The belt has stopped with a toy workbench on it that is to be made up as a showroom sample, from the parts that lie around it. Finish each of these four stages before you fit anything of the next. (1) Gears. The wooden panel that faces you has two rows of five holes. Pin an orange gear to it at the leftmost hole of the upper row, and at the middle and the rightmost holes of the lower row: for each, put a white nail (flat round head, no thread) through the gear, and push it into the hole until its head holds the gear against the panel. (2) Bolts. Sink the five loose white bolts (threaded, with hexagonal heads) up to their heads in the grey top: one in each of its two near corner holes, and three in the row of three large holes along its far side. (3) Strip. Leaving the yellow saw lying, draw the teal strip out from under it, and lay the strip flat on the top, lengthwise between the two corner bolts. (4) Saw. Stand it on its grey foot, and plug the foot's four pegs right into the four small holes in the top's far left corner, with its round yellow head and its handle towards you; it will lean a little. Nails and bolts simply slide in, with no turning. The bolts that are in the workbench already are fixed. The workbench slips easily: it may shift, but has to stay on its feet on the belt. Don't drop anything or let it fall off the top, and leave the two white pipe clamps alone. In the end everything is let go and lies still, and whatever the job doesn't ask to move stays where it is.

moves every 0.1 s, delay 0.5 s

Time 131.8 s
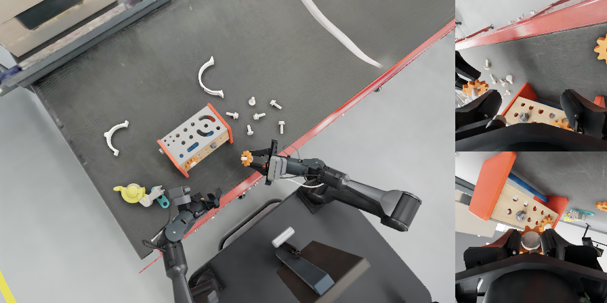C576 R523718297410534527485533407025 L486720265541570558419558488071

R513505514485517496490 L476530488494516518500
R506501510484515495490 L474529491494516518500
R500499507483513494490 L473527494494517518500
R491499502482511492490 L472524499495517518500
R484500498481509490490 L470523501495517518500
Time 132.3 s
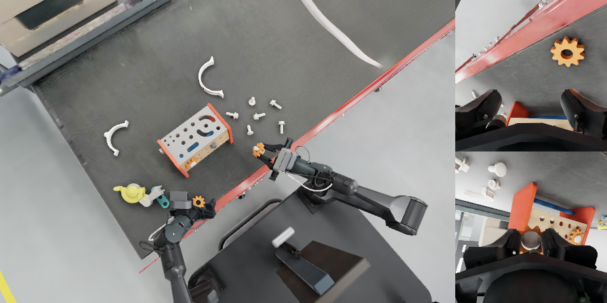C576 R534722305422542546457517412025 L479728258532581549406535505071

R473501493482507489490 L469522504496517517500
R468502492484505489490 L469521506496516516500
R473503494489503490490 L474517506497512513500
R477506497493501491490 L482512504499507509500
R481506498497500492490 L488508503500503506500
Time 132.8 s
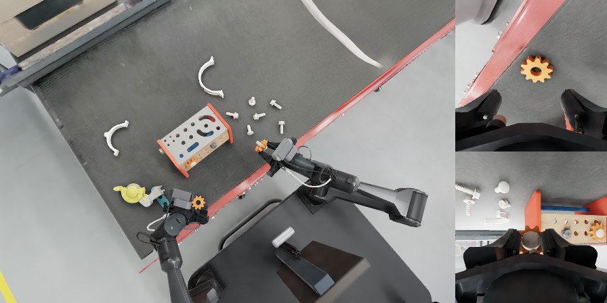C576 R535720306432556548439493421025 L471736254524590536405515527071

R483506499499499492490 L491506502500501504500
R485505501500499493490 L491506502500500504500
R488505503501499494490 L492506501500500504500
R491505504502499494490 L492506501500499503500
R493505504503499494490 L492506501500499503500
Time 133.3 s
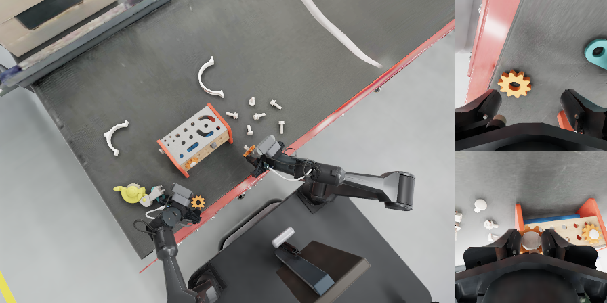C576 R523720300440572535433480428025 L464741256518594528410504544071

R493504505503499494490 L492506501500499503500
R493504505503499495490 L493506502501500503500
R493504505503499495490 L493506502501500503500
R496504506504499495490 L493506501500499503500
R499503508505499496490 L493506501500499503500
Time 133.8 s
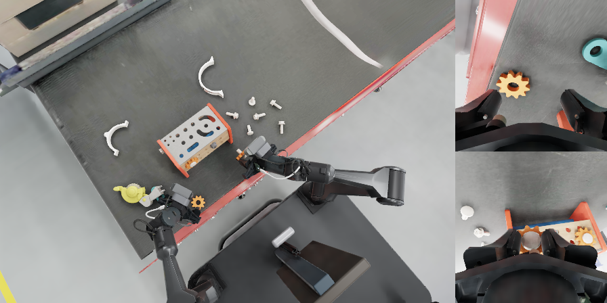C576 R517720297443576530433477430025 L463741256517594528410503544071

R501503509505499496490 L493506501500499503500
R502503509505499496490 L493506501
R502503509506499496490 L493506501
R502502509506498496490 L492506501500499503500
R502502509506498496490 L492506501500499503500
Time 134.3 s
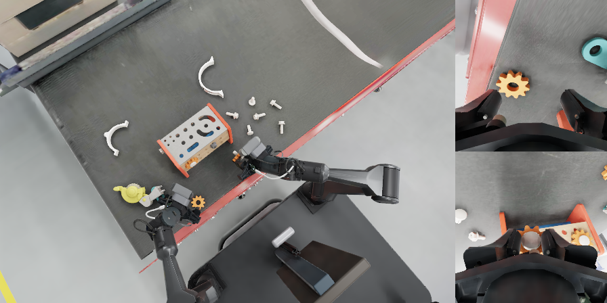C576 R514721296444578527432476431025 L463741256517594528411503545071

R502503510506498496490 L493506501500499503500
R502502509506498496490 L493506501500499503500
R502502510507499496490 L493506501
R502502510507499496490 L492506501500499503500
R502502510506499496490 L492506501500499503500
